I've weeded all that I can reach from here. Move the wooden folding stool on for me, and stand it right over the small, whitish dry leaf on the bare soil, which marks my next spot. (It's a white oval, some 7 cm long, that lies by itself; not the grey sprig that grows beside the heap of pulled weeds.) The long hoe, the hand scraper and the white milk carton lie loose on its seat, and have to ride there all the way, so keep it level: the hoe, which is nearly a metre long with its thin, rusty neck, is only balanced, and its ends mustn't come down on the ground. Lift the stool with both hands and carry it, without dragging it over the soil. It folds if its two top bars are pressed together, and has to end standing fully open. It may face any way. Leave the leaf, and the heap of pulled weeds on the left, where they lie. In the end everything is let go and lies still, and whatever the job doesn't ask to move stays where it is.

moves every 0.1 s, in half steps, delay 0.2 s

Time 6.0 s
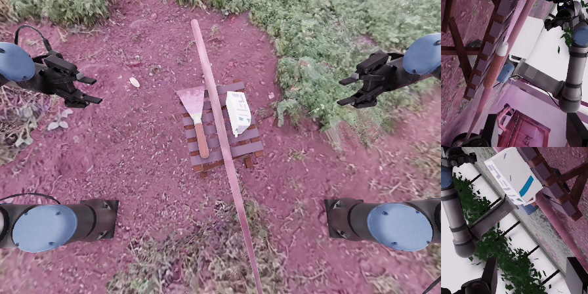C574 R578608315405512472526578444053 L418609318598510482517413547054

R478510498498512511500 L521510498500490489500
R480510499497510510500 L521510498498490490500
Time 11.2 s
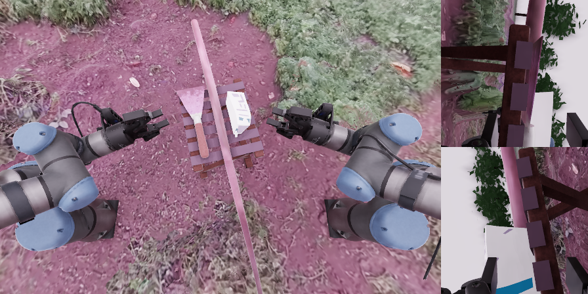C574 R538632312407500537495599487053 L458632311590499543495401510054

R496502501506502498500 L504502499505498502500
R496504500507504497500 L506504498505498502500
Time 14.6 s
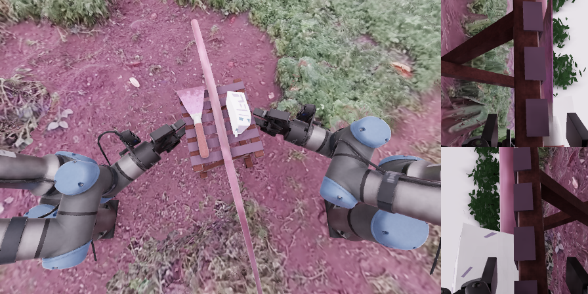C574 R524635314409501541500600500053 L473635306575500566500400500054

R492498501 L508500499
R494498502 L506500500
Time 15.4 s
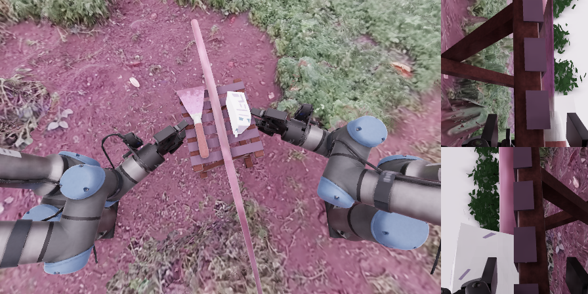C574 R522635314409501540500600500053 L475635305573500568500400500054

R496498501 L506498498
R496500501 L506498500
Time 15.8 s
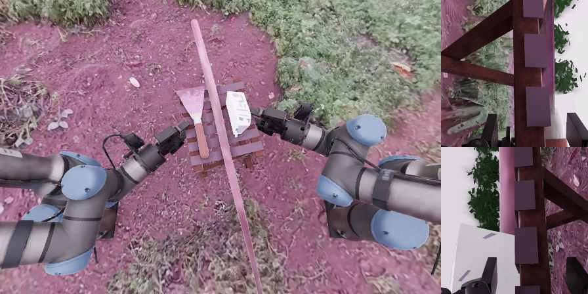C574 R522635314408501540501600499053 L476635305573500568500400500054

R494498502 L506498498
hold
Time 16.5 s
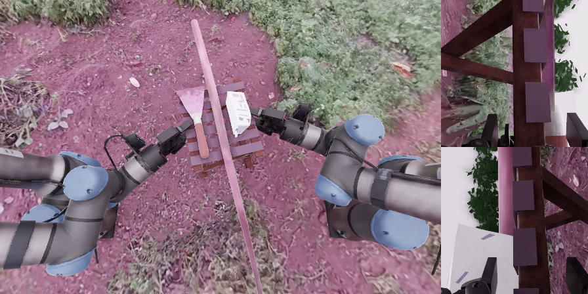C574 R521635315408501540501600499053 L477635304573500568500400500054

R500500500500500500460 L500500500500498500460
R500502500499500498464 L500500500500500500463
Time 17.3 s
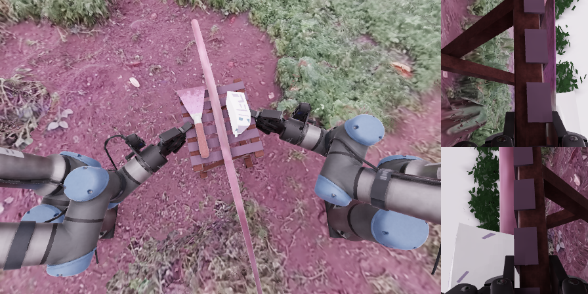C574 R521635315408501540500600500027 L477635305573500569501400500027

hold
R501500502
R501498502 L498502501
R501496504
R501496504501502502490
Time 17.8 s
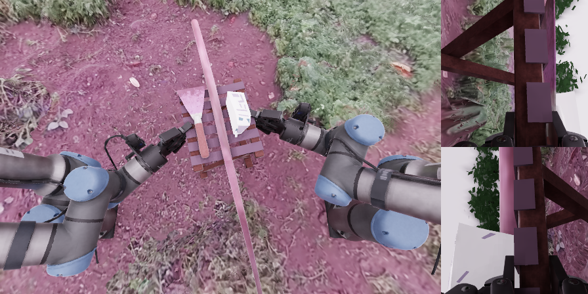C574 R521635315408501540501600500027 L477635305573500569501400500027

R501490504 L499498503
R502486506 L499494503
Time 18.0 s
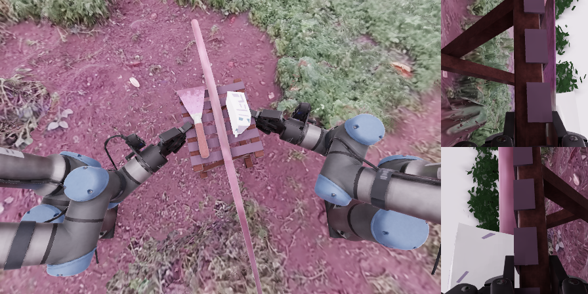C574 R521635315408501539501600499027 L477635305573500569500400500027

R501478504 L499484503
R501470504 L498476501
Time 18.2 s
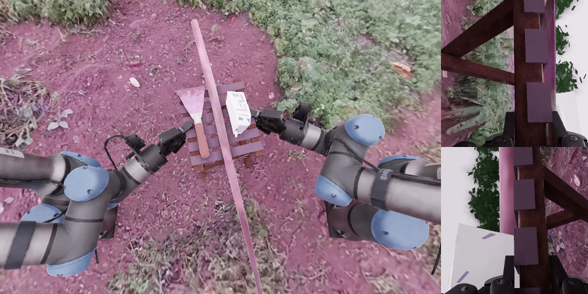C574 R521635315408501540500600499027 L477635305573500569500400500027

R501462504 L498468501
R501458504 L498464501
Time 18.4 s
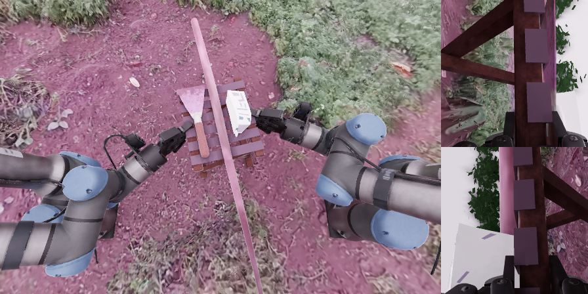C574 R521633315408501540500600500027 L477633305573500569501400500027

R501458504 L498464501
R501458504 L498464501
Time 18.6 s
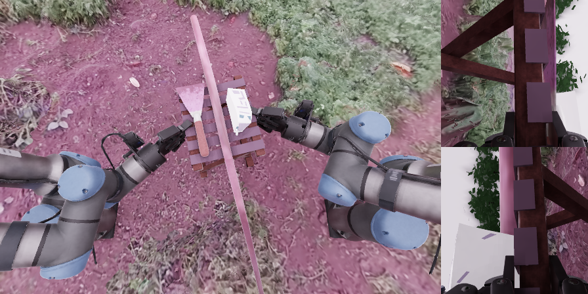C574 R521630315408501540500600500027 L477630305573500569501400500027

R501466504 L498472501
R501472504 L497478503
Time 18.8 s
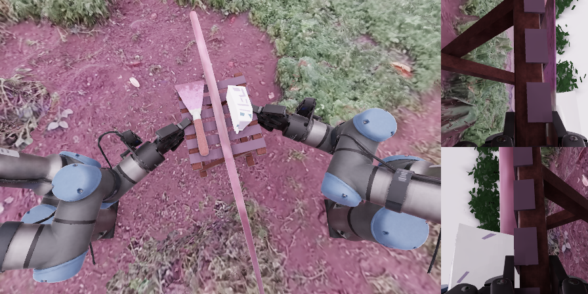C574 R521626315408501540500600500027 L477626304573500569501400500027

R501484504 L499490503
R501490504 L497496503
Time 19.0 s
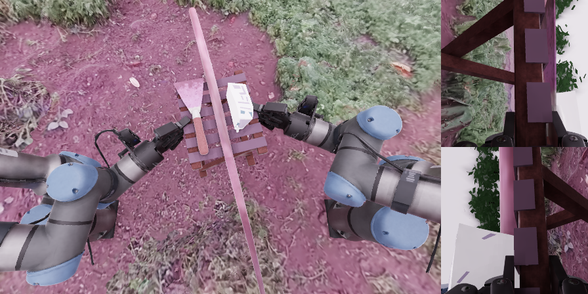C574 R521624315408501540500600500027 L477624304573500569501400500027

R501496504
R501496502
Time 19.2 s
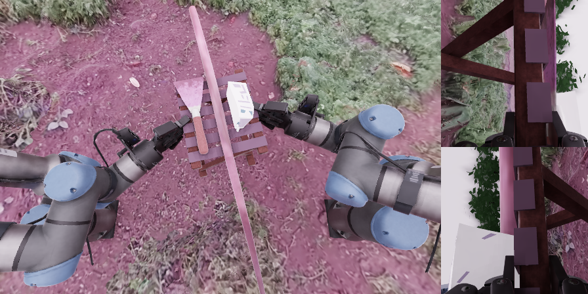C574 R521624315408501540500600500027 L477624305573500569500400500027

R501494502
R501496502
R501496502
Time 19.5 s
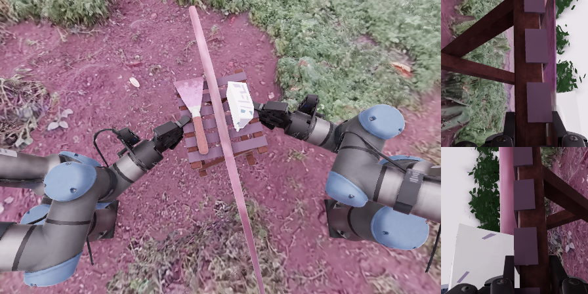C574 R521623315408500540500600500027 L477624305573500569500400500027

R501496502
R498496505 L495500504
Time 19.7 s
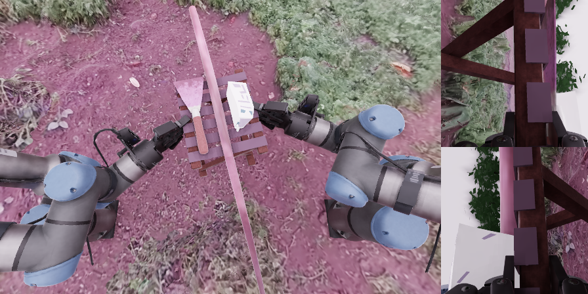C574 R521623315408500540500600500027 L477624305573500569500400500027

R497496508 L493500505
R492496512 L489500511
R489496515 L487500511
R484496521 L481500518
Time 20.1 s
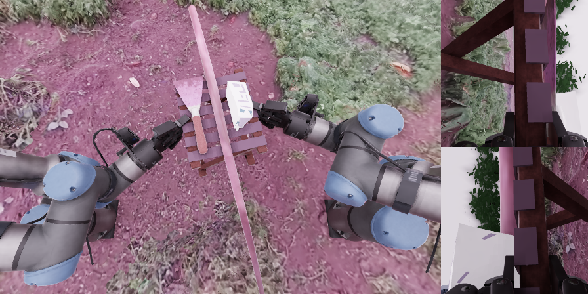C574 R521623315408500540500600500027 L476624305573500569500400500027

R481496522 L477500519499498498490
R478496526 L475500524
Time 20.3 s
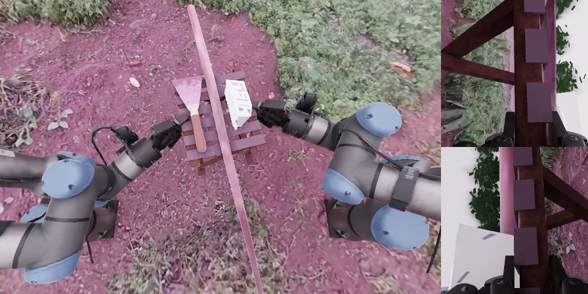C574 R520623316408500540500600500027 L475624306573500569501400500027

R478496526 L475500524
R478496527 L473500525
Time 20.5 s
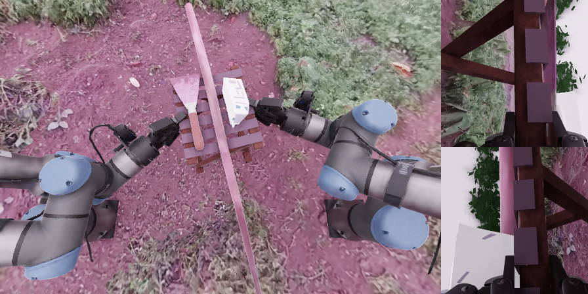C574 R517623319408500540500600500027 L473624308572500569500400500027

R478496526 L474500523
R478496526 L474500523
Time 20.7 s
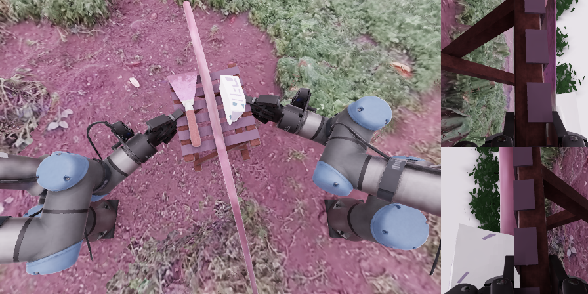C574 R515623321408500540500600500027 L471624311572500569500400500027

R478496526 L474500523
R478496526 L474500523
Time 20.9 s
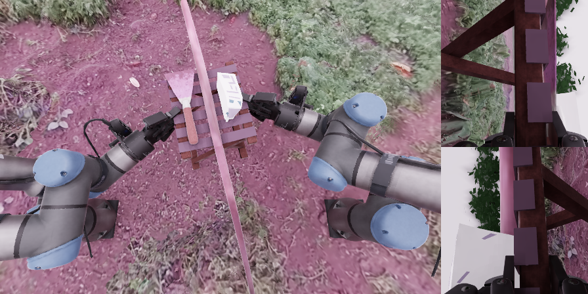C574 R513623323408500540500600500027 L469624313572500569500400500027

R478496526 L474500523
R478496526 L474500521
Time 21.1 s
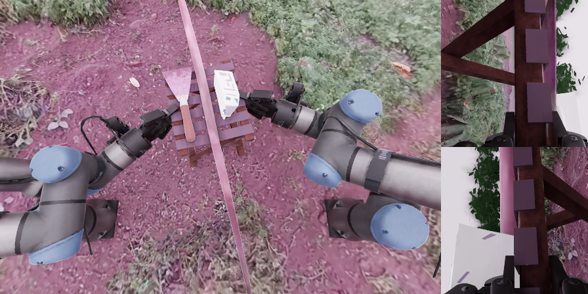C574 R511623325408500540500600500027 L466624315572500569500400500027

R476496526 L474500521
R476496526 L472500523
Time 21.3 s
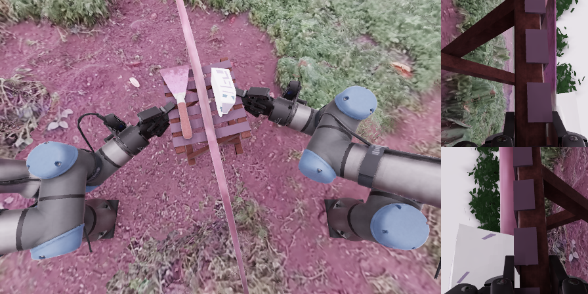C574 R509623327408500540500600500027 L464624316572500569500400500027

R478496526 L474500523
R478496526503500501490 L474500523
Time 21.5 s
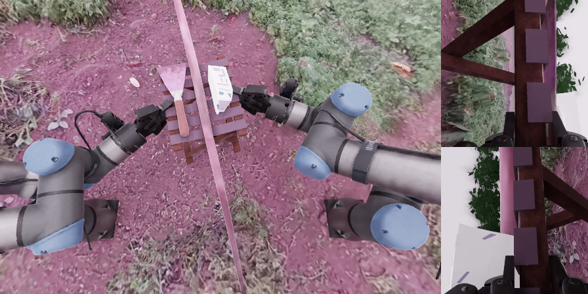C574 R507623328408500540500600500027 L463624318572500569500400500027

R478496526 L474500523500498500490
R476496526 L472500523
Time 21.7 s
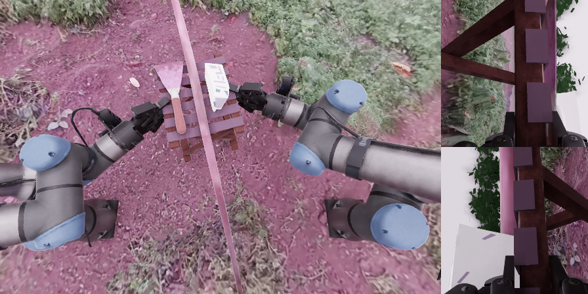C574 R504623331408500540500600500027 L460624320572500569500400500027

R478496526 L474498523
R478496526 L474498521
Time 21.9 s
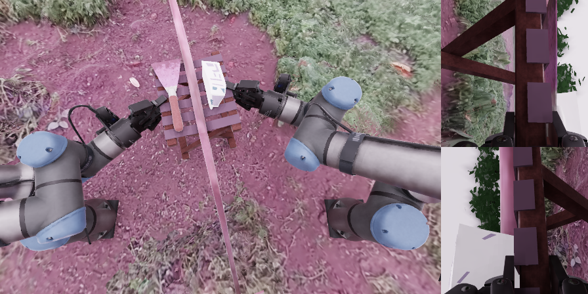C574 R502623333408500539500600500027 L458624322572500569500400500027

R478496526 L474498521
R478496526 L474498521500498500490
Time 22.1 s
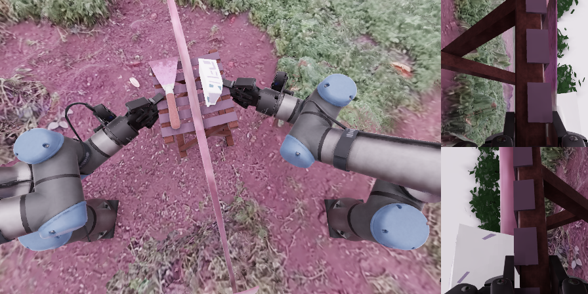C574 R500623334408500539500600500027 L456624323572500569500400500027

R478496527500500500490 L474500523
R478496527 L474500523
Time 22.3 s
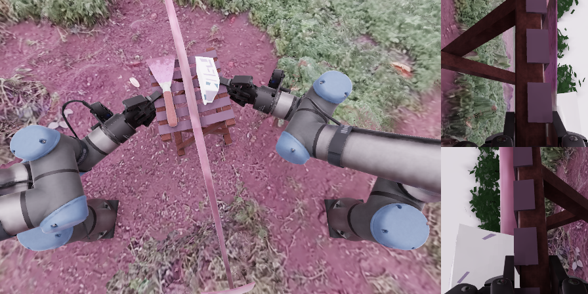C574 R497623336408500539500600500027 L453624326572500570500400500027

R478498526 L472500521
R477498524 L472498521
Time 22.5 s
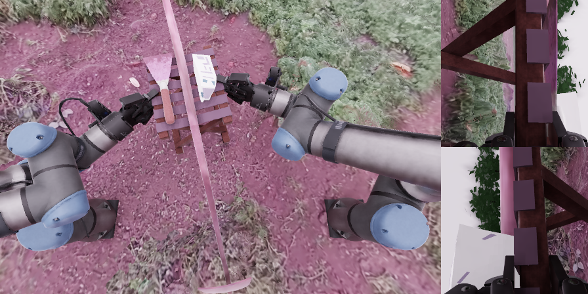C574 R495623338408500539500600500027 L451624327572500570500400500027

R478498526 L472498521502498499490
R478498526 L472498523
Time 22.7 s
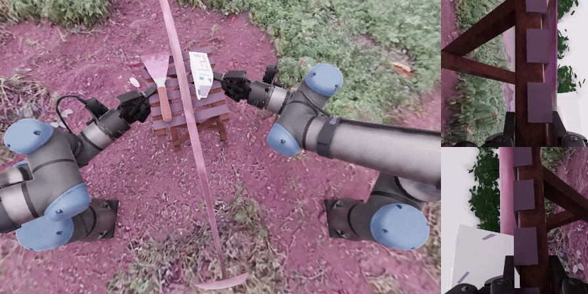C574 R494623340408500539500600500027 L449624329572500570500400500027

R478498526 L474498521
R478498526501500502490 L472498521
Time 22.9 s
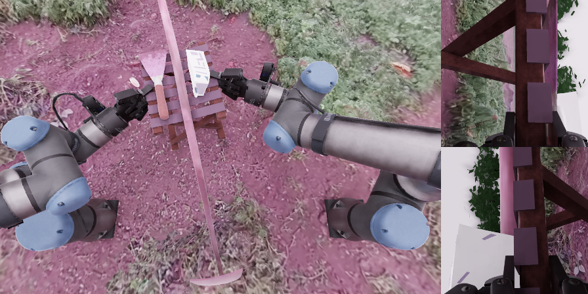C574 R491623342408500539500600500027 L446624331571500570500400500027

R478498526 L474498521
R478498526 L474498521500498500490
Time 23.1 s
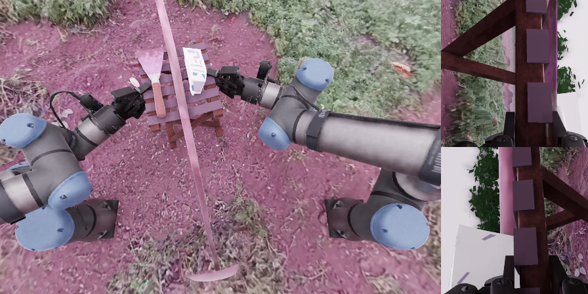C574 R488623344408500539500600500027 L444624333571500570500400500027

R478496526 L474498521
R476496526 L472498521
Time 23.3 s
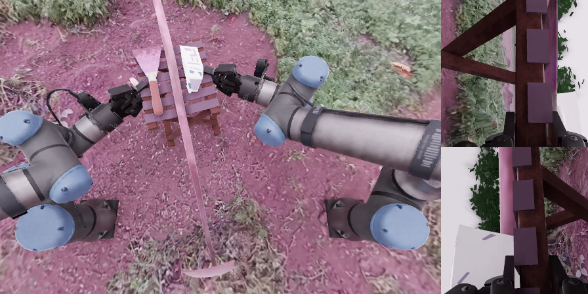C574 R486623346408500538500600500027 L442624334571500570500400500027

R478496526 L472498521
R477498524500500500490 L472498521
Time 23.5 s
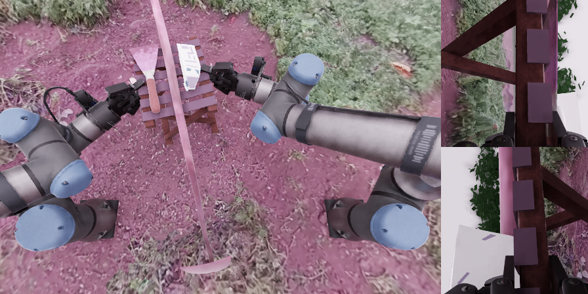C574 R484623347408500538500600500027 L440624336571500570500400500027

R477496524 L474498521
R476498526 L472498521500496500490
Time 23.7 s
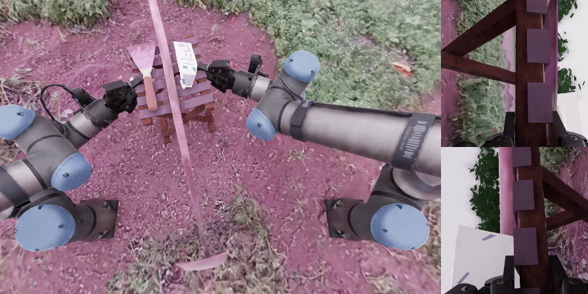C574 R482623349408500538500600500027 L437624338571500570500400500027

R478498526 L473498519
R477498524 L471498520
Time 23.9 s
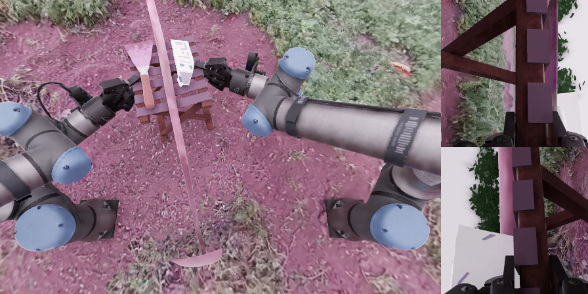C574 R479623351407500538500600500027 L435624340571500571500400500027

R477498524 L472498521
R476496526500500500490 L472498521
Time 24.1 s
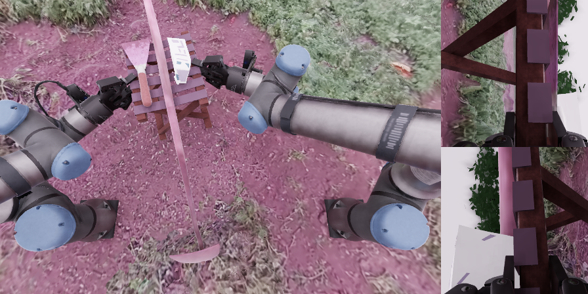C574 R477623353407500538500600500027 L433624341570500571500400500027

R478498526 L472498521
R477496524 L471498520
